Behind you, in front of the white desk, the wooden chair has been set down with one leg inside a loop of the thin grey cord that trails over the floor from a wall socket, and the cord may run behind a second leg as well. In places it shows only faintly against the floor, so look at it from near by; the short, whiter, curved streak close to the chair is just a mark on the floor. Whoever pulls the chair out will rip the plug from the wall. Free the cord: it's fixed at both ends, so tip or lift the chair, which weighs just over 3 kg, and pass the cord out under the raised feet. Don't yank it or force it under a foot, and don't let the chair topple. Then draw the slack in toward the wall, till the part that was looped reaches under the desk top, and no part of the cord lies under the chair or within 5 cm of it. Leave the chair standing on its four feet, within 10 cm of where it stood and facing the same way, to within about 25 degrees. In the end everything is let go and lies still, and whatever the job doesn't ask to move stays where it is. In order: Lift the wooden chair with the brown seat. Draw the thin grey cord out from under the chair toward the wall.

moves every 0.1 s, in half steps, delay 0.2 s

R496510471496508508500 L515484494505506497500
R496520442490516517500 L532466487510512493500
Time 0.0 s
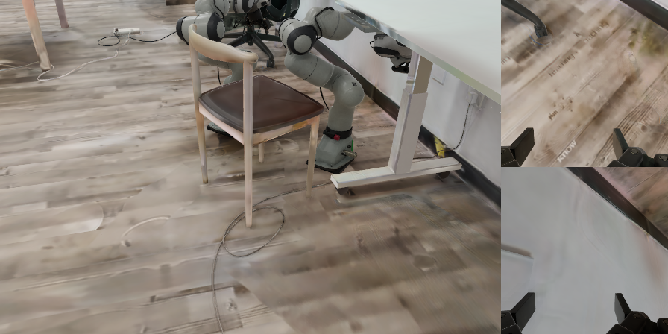C534 R695679727547555569416503555088e545628673 L517680850528587539583498444088e447634715

R492524430488518521500 L540458484511514492500
R483520417487524524500 L553442475514520488500
R473514414487526524500 L559432468517522486500
R472504426489524520500 L553436467514520485500
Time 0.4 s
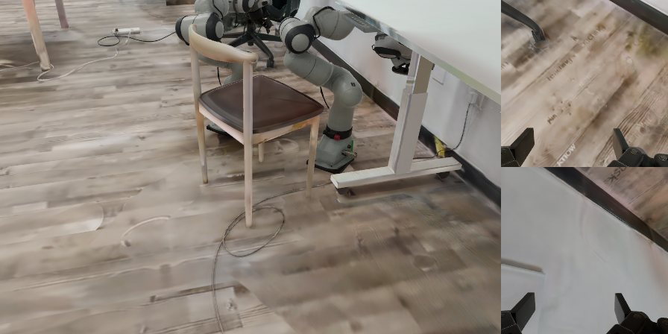C534 R695683719547562563420499560088e545629677 L520678850530586541581499442088e445634716

R464496428489526520494e461550587 L551434461516520484500
R455496426489530520494e461558591 L552432459517522483500
R458494434490528517495 L545438463516520484500
R452492429493530517495 L546436458516522484500
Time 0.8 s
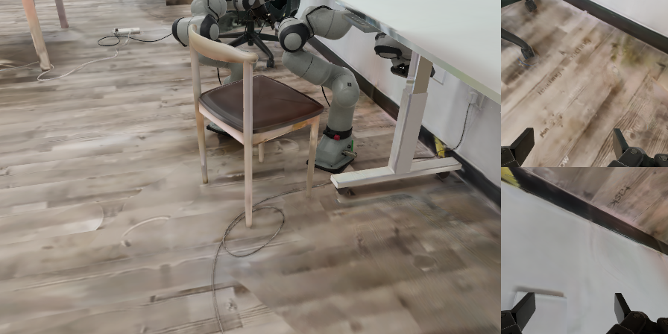C534 R692686708545571554428493569085e542631687 L527670847538582543576499435088e441636717

R444490427495534518495 L548432454515522482500
R446490438497530517500 L543438457513520484500
R441484437503532515495 L544434454515522482500
R432482435509534513495 L545432449516522481500
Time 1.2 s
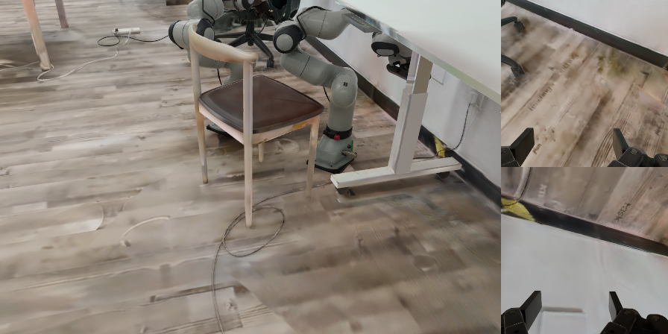C534 R687687697545577545440488579077e540637699 L533663843546577544570499428088e436640717

R438480443511530509495e482570572 L538438453513520484500
R432476445516532506494e484578578 L541436447515522482500
R425474445521534505494 L541430444515524482500
R434478456518528505495 L535440449513520484500
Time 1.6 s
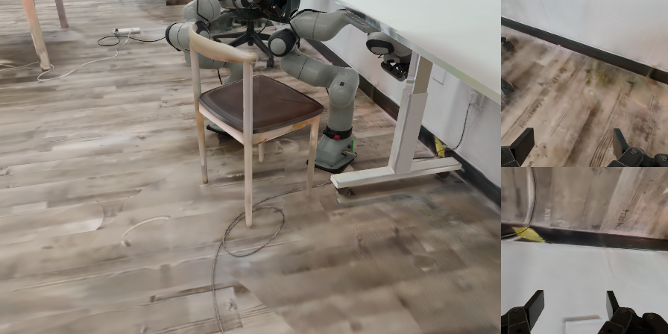C534 R678685687545579541456480587071e538644710 L540654838556571544563499422088e431643719

R430472459523528498495 L536434443513522481500
R426470462527530496495 L537428437515524480500
R440476474522524497495e505570563 L528442446512520482500
R438468475525524490494e515574573 L528438439512522482500
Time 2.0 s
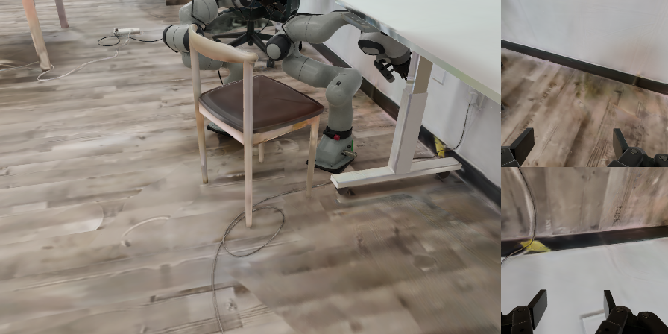C534 R670682681548576543468470590063e539651719 L544647833563565542556499417088e427646721

R434464473527526486494 L530432432512524479500
R430450466529530479489 L532422424513528476500
R426438464529530472495e544576589 L533418418513530476500
R427428463523530467490e555576591 L529416413512532475500
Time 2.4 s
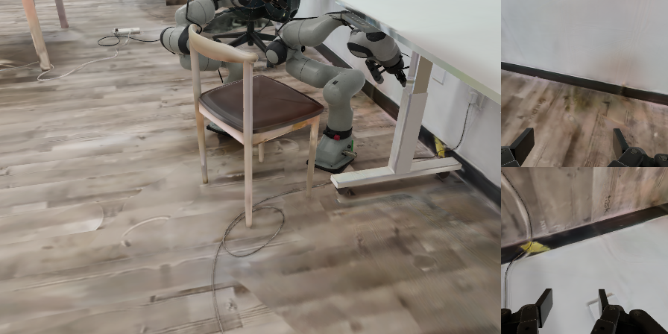C534 R662677675557568547478458588055e542657728 L549640827571558539548500412088e422649724

R428422460516532464494 L527418410512532475500
R432418455507532461495 L523420411510532473500
R434416456499532461500e579548577 L517422410509532474500
R439416452492530461500e581536570 L513424408509532474500
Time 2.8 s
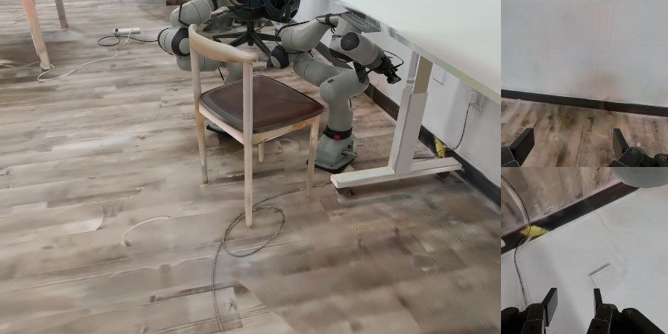C534 R652668668573552544485450585044e550664740 L554629817582549531536500407088e416653730

R443418447485532462500 L510426407507532475500
R449422435476534466500 L505428406507532475500e464538545
R456424431471534469500e581502545 L503430404506534474500e466536549
R462432426467532474500e577488536 L499434408504532475500
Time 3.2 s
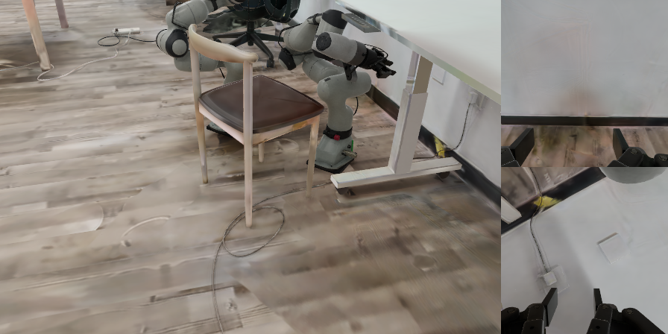C534 R643657659587539528492455589044e561668750 L557619806590539521523500403088e411656737

R468440420466532480500 L496438412504530478500
R476458431474526487500 L492452427502524482500
R481466425474524491500e559456510 L492454427502526482500
R484470418473522497500e554444504 L491454425502526482500
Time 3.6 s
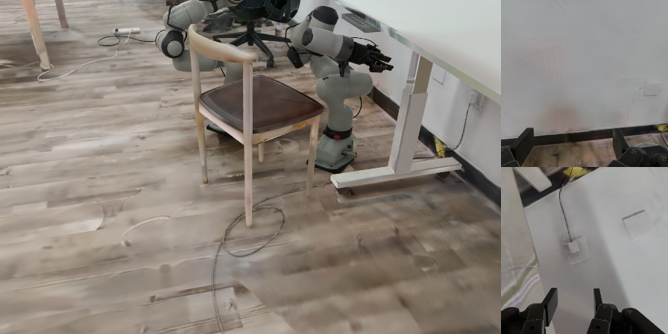C534 R637649648594532507504469595044e571669755 L558611795595530509509500400088e407659744

R487476423477520499500 L490460434503524483500
R488488413478522503500 L486458429500526483500
R487496406476522507500e543432492 L484458426500526483500
R492498415479518508500e539438489 L483462431498524484500e485524538
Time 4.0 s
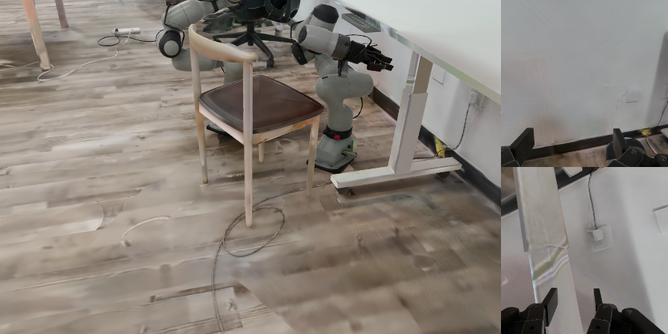C534 R634646637595530491515481597044e577665757 L559606787597524499499500400088e405660750

R493508414478516511500 L482462429498526484500
R495518410479516515500 L482464429498526484500
R496522412479516515500 L481466432500524486500
R502532413478514518500 L479466429500526486500
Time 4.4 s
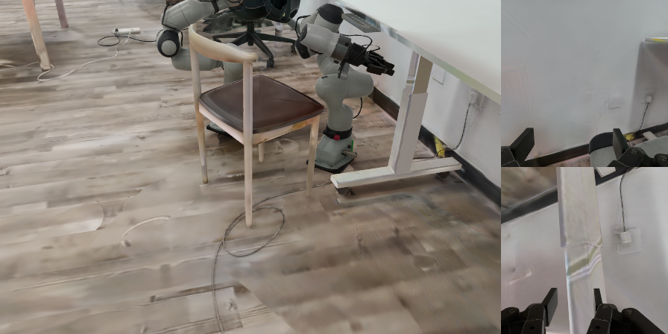C534 R632648624591534477526495596044e582657755 L558602777597519487486499401088e403661757

R506542415478510521500 L478468427498526487500
R508548418479508522500 L476468429497526485500
R512556420480504524500e502440469 L475470430497526485500
R513560422480502527500e499438464 L474472428497528485500e492520545
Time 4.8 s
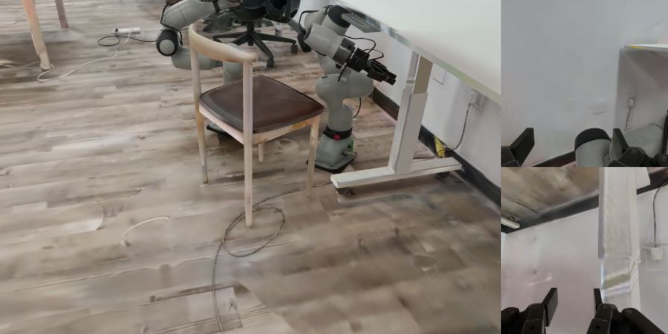C534 R631652612585540467533507594044e583651753 L557599770596516477477499403088e402662763

R515562424481502528500 L473474431498528487500e494520543
R514566426482500527500 L472476432497526490500
R514570429484498529500 L472478432497526490500
R511572433484496529500 L472478429497526490500
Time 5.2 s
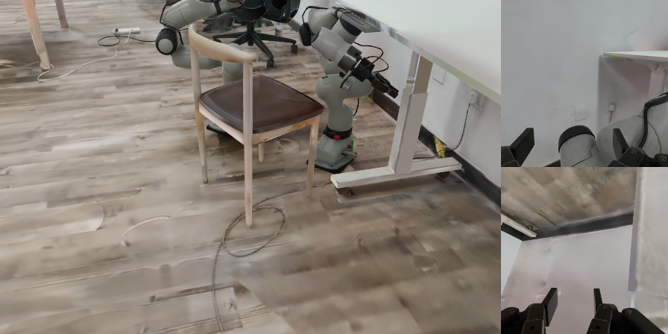C534 R631662601578549460534521592044e584643748 L556596761593511466466499406088e402663769

R508576435486494529500 L471480428497528490500
R503580439488492531500 L470480430497526492500
R502582440489492532500 L472482432497526492500
R500562456492494523500 L476482449497520492500
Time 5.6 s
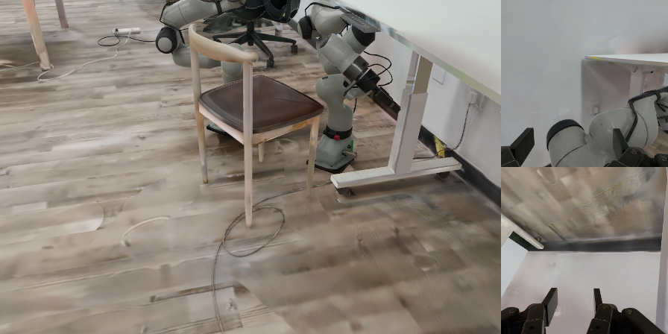C534 R632673592570557457529532590044e583634742 L554595752589509456456499410088e402663775

R498566460493492525500 L477486447497520492500
R495570462492492527500e509448440 L478486445498520494500
R490578458490490531500e513444432 L479486439498522494500e507498534
R494564467494492526500 L483488451498518494500
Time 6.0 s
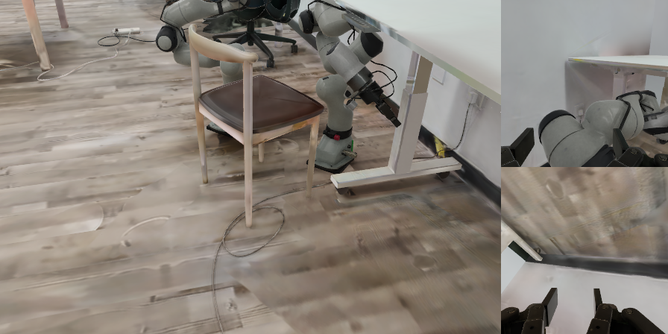C534 R631683585563564456522539589044e582626733 L552594745584508447447498415088e403663781

R492570469494492526500 L485490447499518496500
R491574467495490528500 L487494443500520497500
R487584465493488532500 L487496433500522497500
R493566473495490523500 L492496447500518497500
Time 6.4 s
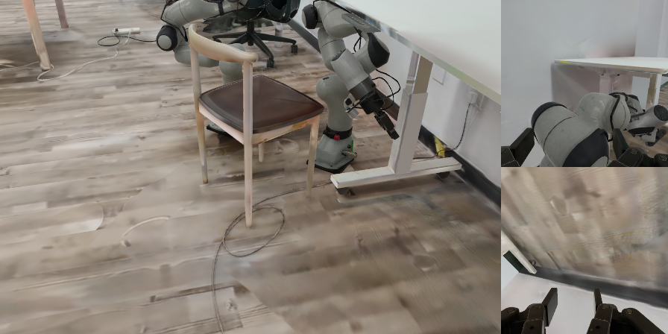C534 R629693580556571456514544589044e584619725 L550593739580507441441499420088e404663785

R491572477494490526500 L496500442502520499500
R488576479494488529500 L498502438503520500500
R483584480493488532500 L496502429503522500500
R478594483494486533500 L496504422506522501500
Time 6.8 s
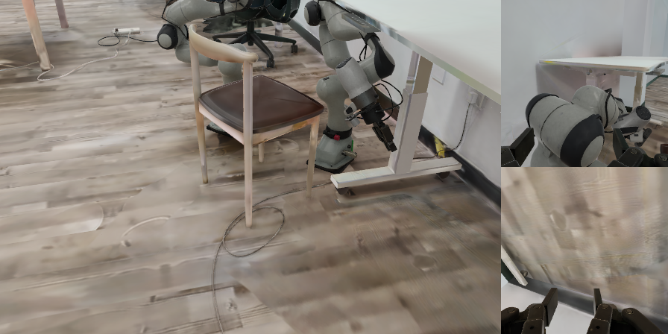C534 R627704576548576457505547588044e586614715 L548594731575507434434500425088e405662790

R474598487495486535500 L497504419506522501500
R470600489495486535500 L497502419506522501500
R464598491498488536500 L497502419506522501500
R457596494498488536500e530476403 L497500419506522501500
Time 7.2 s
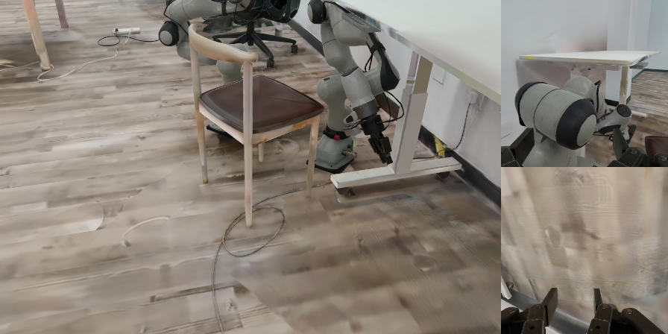C534 R624717574538582457492550587044e588609705 L547597722568511428427501431088e408658794

R453594496500488534500 L496502417506522501500
R463570497498490526500 L498496435503516500500e526456513
R460566496500492524500 L497498433503516500500e526456509
R455566495501490526500 L496500432506516501500
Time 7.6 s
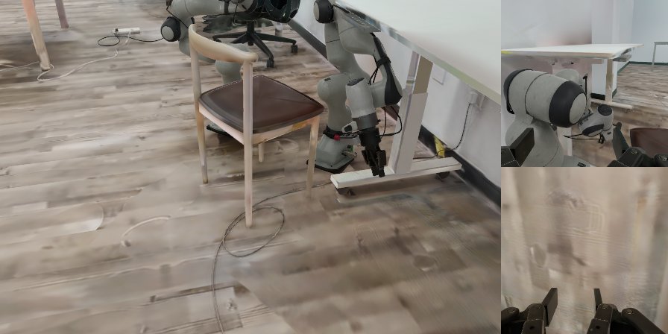C534 R618731574525587458479547586044e592606692 L545600711561515422421502439088e411654798

R447572494502490530500 L495504423507518500500
R457556494502492523500 L494500436506514501500
R454558486505492524500 L494502429506516501500
R448560478506492525500 L492504423506518501500
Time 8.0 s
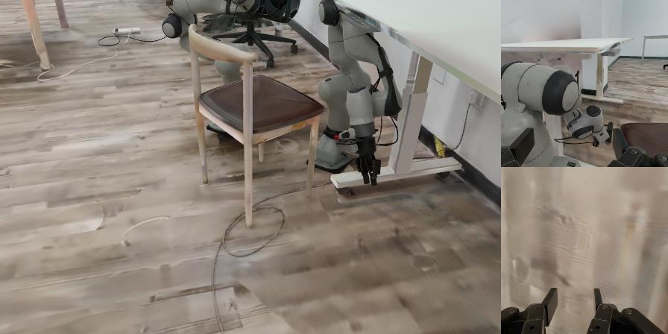C534 R611741574515590460469543585044e596605681 L544602703555519419417503444088e414649799

R440560471505490528500 L489508415507520500500
R434564459506490530500 L486512407508520501500
R430564449508488531500 L486512404508520501500
R434562444509488530500 L487510406508520501500
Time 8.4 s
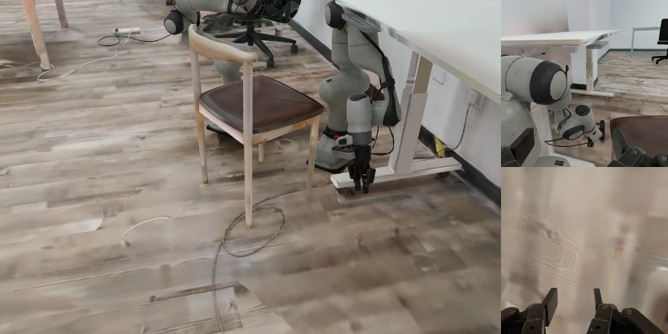C534 R604749574506593463461536585044e600606669 L542605693549524416413504450088e417644800

R429558435508488529500 L486508404508520501500
R429554430508488526500 L486508404507520500500
R426550427510488525500 L483508404507520500500
R427542424511488522500 L482508402507520500500
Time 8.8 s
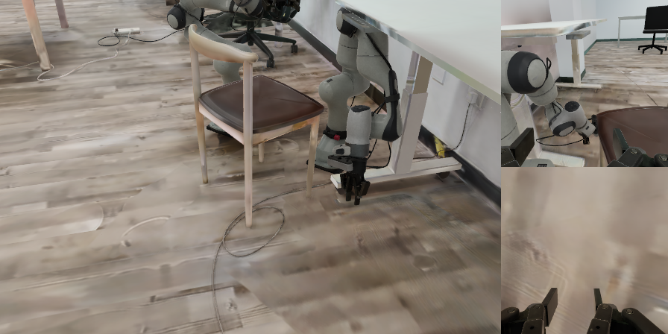C534 R595757567495594467451526583044e609609655 L539610681541530414409505459088e422638800

R426534423512488521500 L480508402506518501500
R425528421511488519500 L480506402506518501500
R443518437509490516500 L486500424503514500500
R444512439509492513500 L485500423502514499500
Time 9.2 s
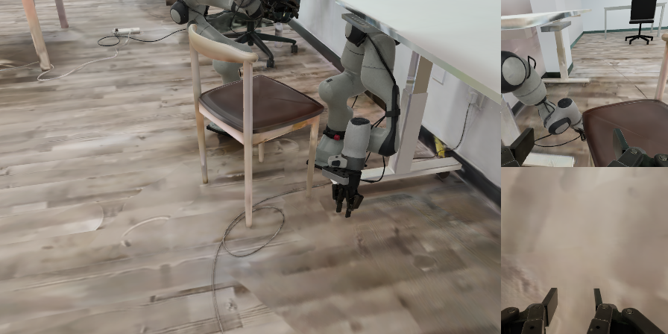C534 R583764557486595472445516582044e616616642 L535614668533536412406507468088e429630798

R439506438513492511500 L482500419502516499500
R430502432513492511500 L476502411504518499500
R441498444510494507500 L482498427502514499500
R436494445510496507500 L483496421500514500500
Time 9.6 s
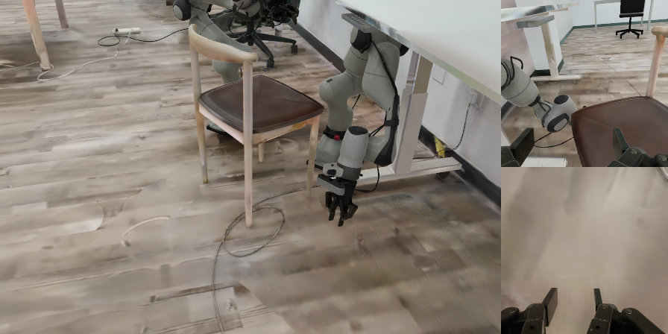C534 R577766550483595476442510581044e619621635 L533616659528539412404508473088e433626796

R431492448512496506500 L480498416500516500500
R419486445515496507500 L475502405503518500500
R432486455511498505500 L480498423500514500500
R427482456512498504500 L479496419500514500500
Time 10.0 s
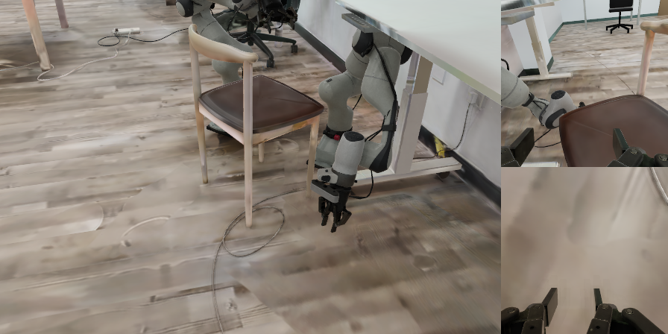C534 R569765542481596480441505580044e619625630 L529619650522542412402508480088e438621793

R424478458512498504500 L479496415498514501500
R414474455514498502500 L470498406498516501500
R429476465511498502500 L479494422498514501500
R425474467511500502500 L477496419498514501500
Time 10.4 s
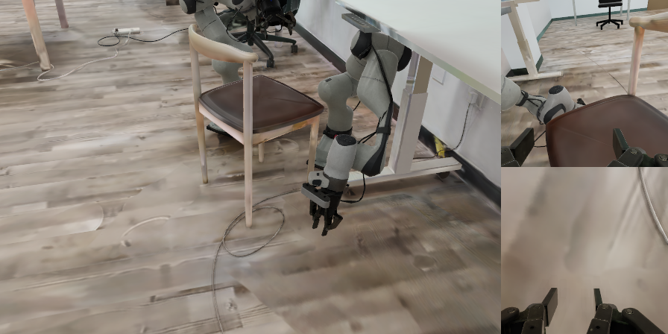C534 R559763536480597485441501581044e617628626 L526621640517544412401508486088e443616788

R419472469511500502500 L476496414497516502500
R411468467511500502500 L469498404497518502500
R430474474510498503500 L477496423496514501500
R424476475508498501500 L477496419497514502500
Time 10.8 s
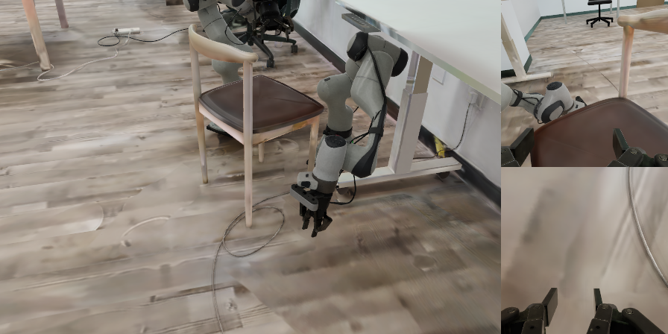C534 R548759531482598490443498582044e613631622 L521623628510546412401508493088e449612783

R421480478508500501500 L473496414495514503500
R414478475508500501500 L466496407495516503500
R406480474507500500500 L462498397495516503500
R401484474506500498500 L461500393493516505500
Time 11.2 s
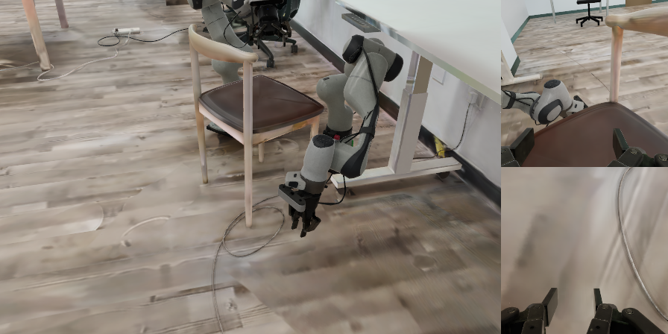C534 R539756528482598492444496583044e608633620 L517624620505547412400507498088e454609778

R407488475 L462500394493516505500
R408492477502500499500 L462500394492516506500
R413494481502502499500 L462500397493516507500
R423496481 L465498405493514507500
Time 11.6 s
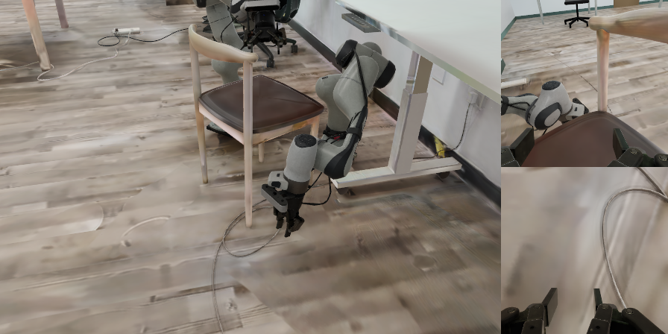C534 R525754526483598494445495584044e601637616 L511626607498547412400505505088e461607770

R444498483 L474494425493512505500
R455496485499500498500 L478492435493510505500
R462496488 L481492445492508503500
R467496491497500500500 L481492449494506502500
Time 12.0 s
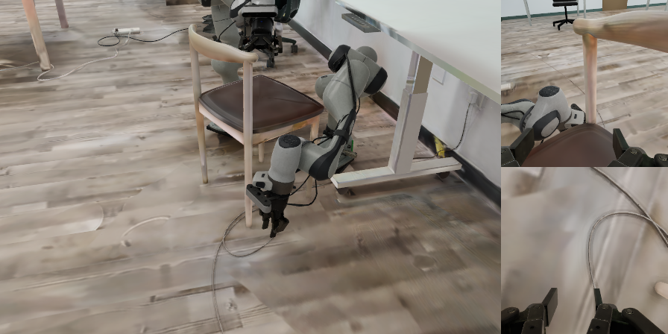C534 R513753525483598495447495585044e595641614 L506629596491546412401502512088e468605763

R470494492 L482492454494506502500
R475494493 L486492459494506502500
R479494491 L488492462496506501500
R481496491497500500500 L490492465496504501500
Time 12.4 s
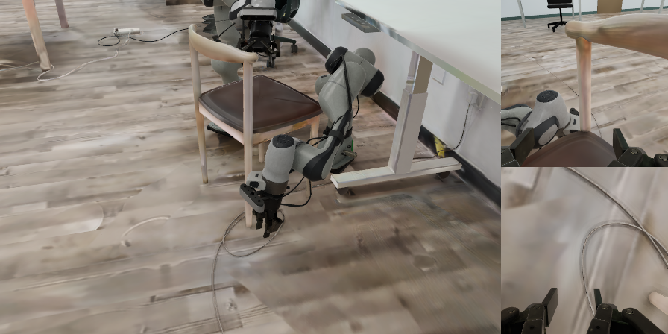C534 R508753525482598495448495585044e592643613 L503629591487544411401500514088e472605759

R483496490 L490492465494504499500
R481498491 L490494465494504499500
R484498492 L491494470
R489498491 L494492475
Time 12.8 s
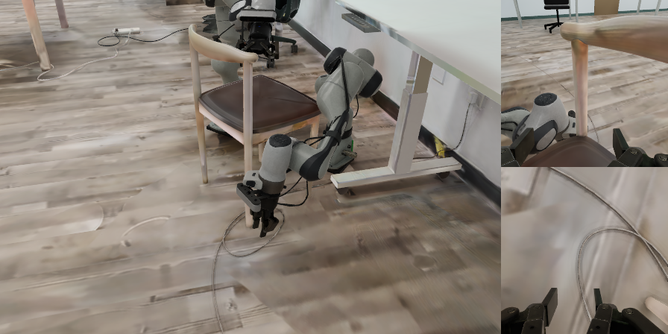C534 R505753525481598494448495586044e591643613 L502630588485544411401499516088e474605757

R493498490 L498490480
R497496490 L500488483
R499496488 L500490486
R499496491 L500490486
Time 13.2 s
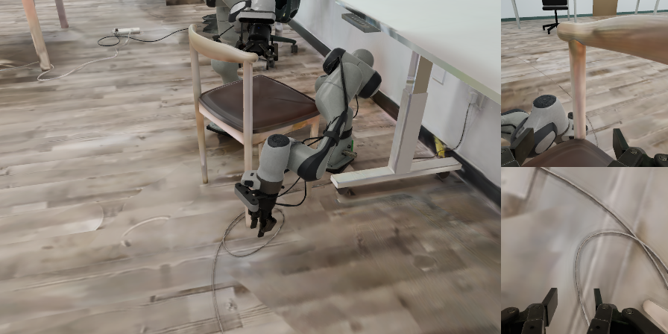C534 R504753525481598494449495586044e591644613 L501630587484543411401499517088e475606755

R498498497 L501492487
L500496490
L501498494
hold
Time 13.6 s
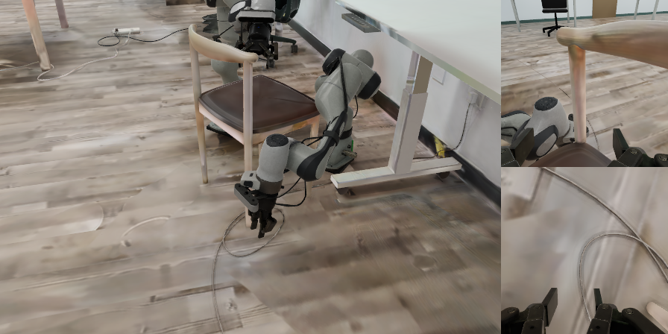C534 R504752524482598493448496585044e590644613 L501629585484542411401500517088e476606755

hold
hold
hold
R500502500 L495514476
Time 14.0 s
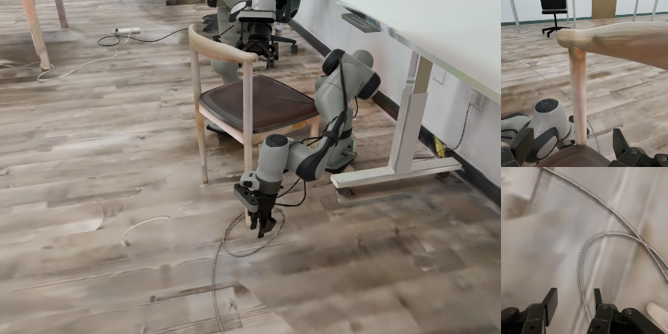C534 R504753524482598493448496585044e590645613 L501629584484542411402500517088e477606754

R500504500 L490526448
R500506500 L488530442
R500508500497500500500 L486536424502502506489
R500510500 L489536415500502507489
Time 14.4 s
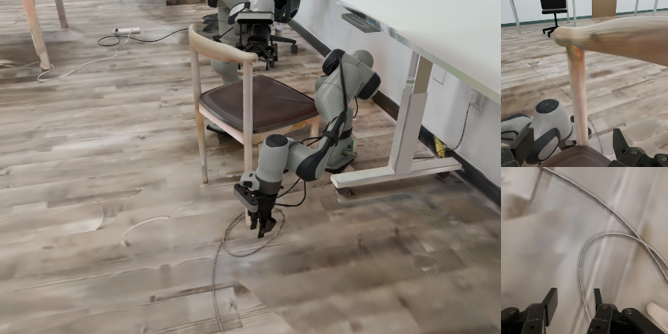C534 R504753524482598493448496585044e590645612 L500630582485542411402503517088e479606752

R498510501 L491532418500502507489
R498512501497498500500 L489532412499500508493
R497516500 L488534410499500508494
R497514500 L490522431500500507494
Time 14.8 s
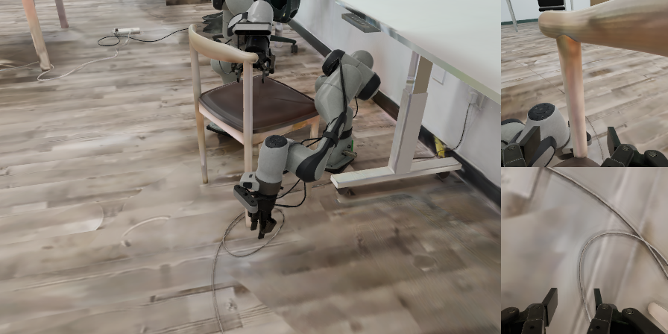C534 R504754524483598493448497585044e590645612 L498636571484543411402503519077e486609742

R499514498494500499500 L493518441499500506500
R500516497493500500500 L497514448
R500516497493500500500e505504497 L497508458
R502516499e507504495 L496508463
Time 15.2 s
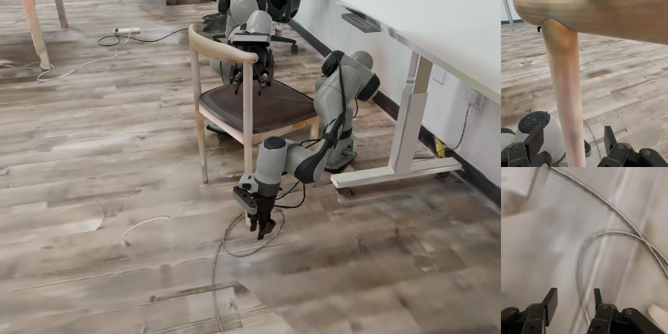C534 R503756525484598493447498585044e589646612 L496642561483543411402502520071e492614733

R501514502 L498504472
R498508504 L501502480
R498504504 L505498489
R498500504 L505494494
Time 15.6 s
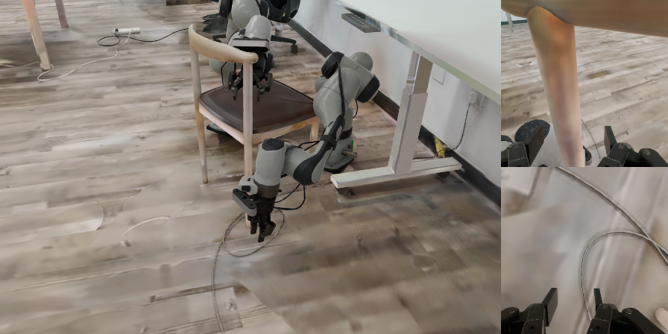C534 R504758524485598491447500585044e589647611 L495644556483542411402502520071e493616728

R498500504 L506494498501498504460
R501500504 L506494498501498504460
R503502508 L506496501501498504460
R503502508 L506496501501498504460
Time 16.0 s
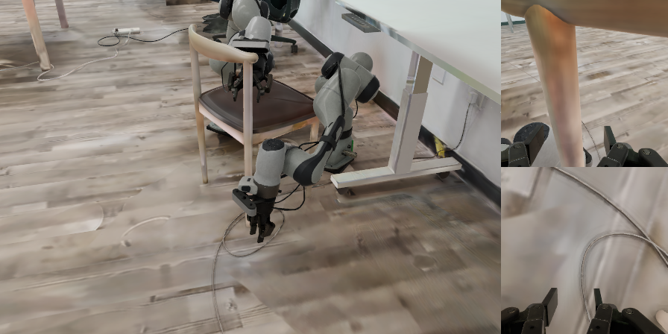C534 R503758523484598490447500585044e589647611 L495644555483542411402502520062e494617727

R505502507 L504498499502498503463
R503500505 L498498501502498503470
R502498503 L498498501502500503470
R501496502 L498498501502500503470
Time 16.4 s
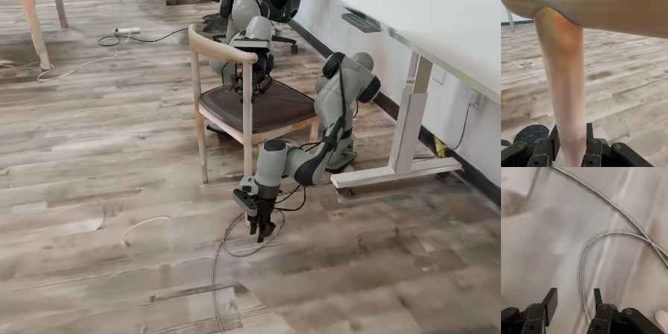C534 R503758524483598490447500585044e590647611 L495643555483542411402501519031e494617726

R502496499
R502496499
R503496500
R503496500
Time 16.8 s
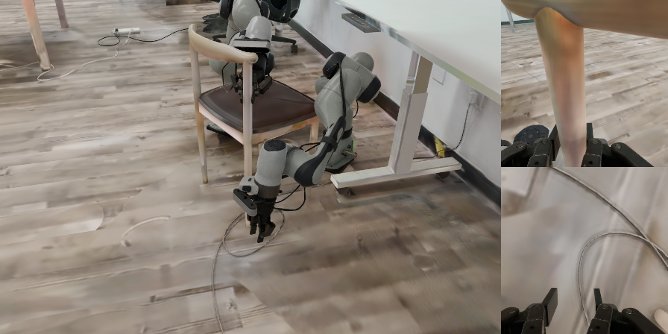C534 R503759524483598490448499585044e590647611 L495643555483542411402501519031e494617726

R502496499 L498494501
R502498499 L498490501
R502502499 L498482504
R503506500 L495476506
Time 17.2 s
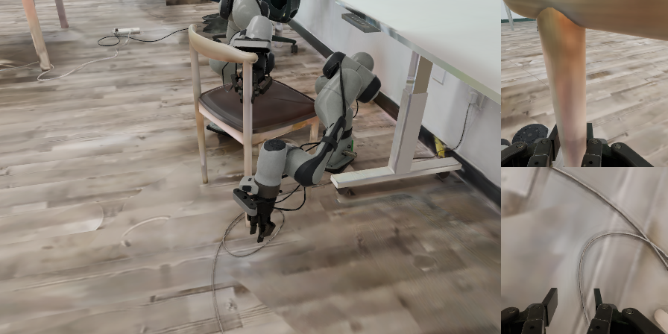C534 R503758524483598490448500585044e590647611 L495643555483543411402500519031e494617726

R502508499 L490464514496498498490
R500512500 L485454523492498496490
R500514500 L476440539489500495490
R499516498 L468426555487500492490
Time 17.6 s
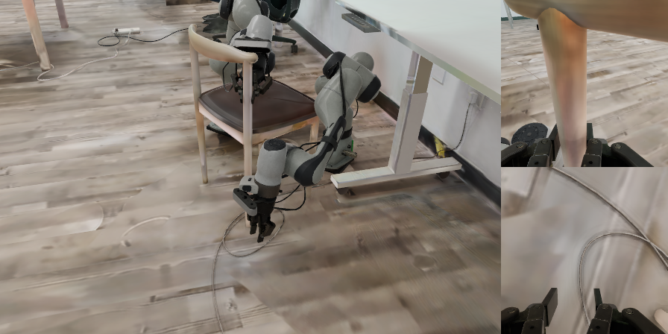C534 R503758524483598490448500585044e590647611 L495643555482543412402499519031e494617727

R498518497 L458414569483498490490
R499518496e502518489 L459408578480498489490
R498520494e502520489 L468408576480496489490
R497520495 L478412572483496490490
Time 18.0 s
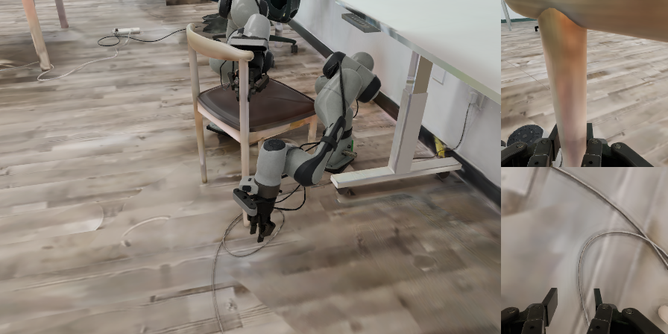C534 R504759524484598490448500585044e590647611 L491641558482542411402501521031e492615729

R493520497 L487418565484494492490
R492518499 L492422557484494492490
R490516497 L497426551484494492490
R490514497 L502432545487494492490
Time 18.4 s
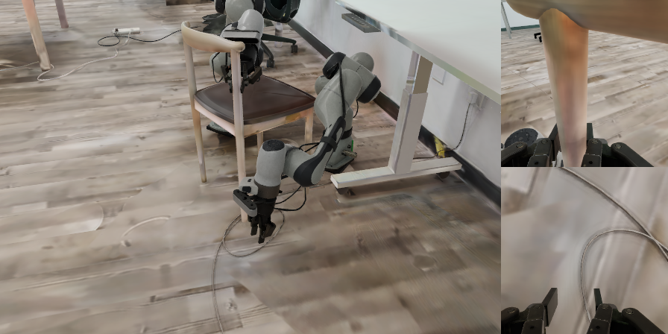C534 R504759524485598489448502585044e590647611 L487638563482539410402503521031e489612735

R490514497 L503432542487494492490
R492514496 L503432542487494492490
R493510493 L504432541485494493490
R493506490 L504434541485494493490
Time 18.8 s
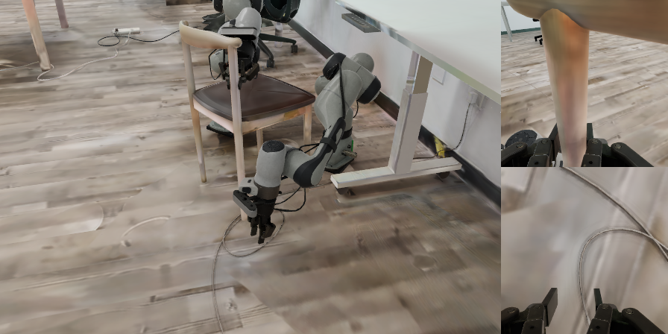C534 R504761525485598490448501585044e590648611 L485636565482538409402504521031e487611737

R493500490 L506434540487494492490
R495498493 L509436537487492492490
R498498497 L511438534487492492490
L513440532487492492490
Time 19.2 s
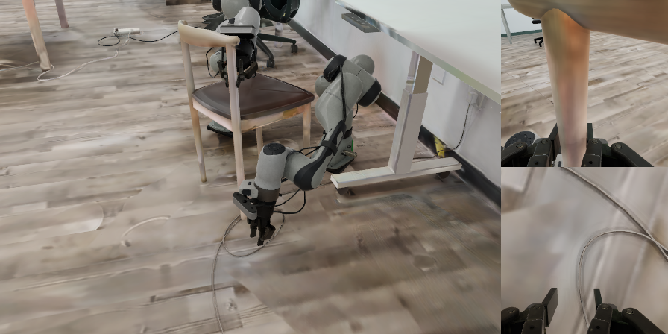C534 R503762524483598490447500585044e591649610 L484635567481537409402505522031e486610739

L514440530487492492490
L515440528488492494490
L515440528488492494490
L512442528490494493490
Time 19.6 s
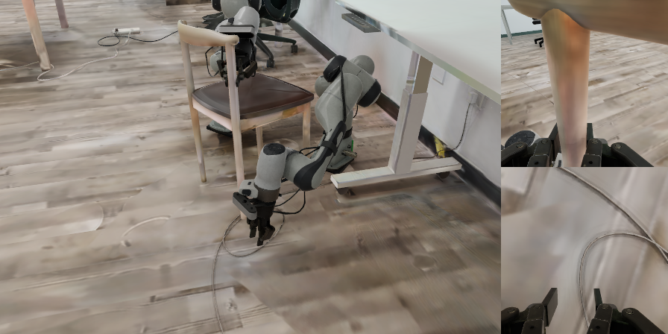C534 R503762524483598490447500585044e591650610 L484635568482537409402505521031e485610740

L506448523491496494490
L500454514494500495490
L498462504495500496490
L497470495
